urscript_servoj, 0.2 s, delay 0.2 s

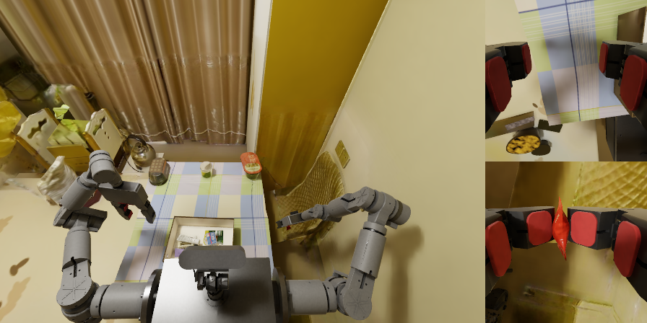R joints 24 64 92 98 -16 -2 -23, 481 -386 419, 32 8 -94, 23 -97 0, 2. L joints -165 -61 134 -99 -80 130 -51, 400 429 668, -1 0 -100, -20 -98 0, 106. Camera -122 -49 1695, 66 -4 -75, -2 -100 3
servoj([0.4129, 1.1238, 1.6035, 1.7068, -0.2763, -0.0268, -0.3950]) # right
rq_move(250) # right
servoj([-2.8729, -1.0603, 2.3357, -1.7196, -1.3916, 2.2605, -0.8948]) # left
rq_move(0) # left

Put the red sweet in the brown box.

servoj([0.5293, 1.1897, 1.6629, 1.4515, -0.2191, 0.3497, -0.4143]) # right
rq_move(255) # right
